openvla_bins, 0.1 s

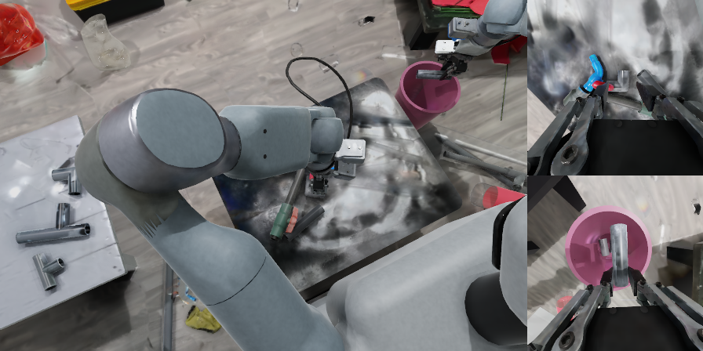R 549 -311 1079, 0 20 98, 14 -97 20, 25. L 146 19 899, 17 31 93, -10 95 -30, 48. Camera 1215, 0 -31 -95

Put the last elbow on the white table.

128 131 138 129 127 127 38 130 131 135 128 128 128 114
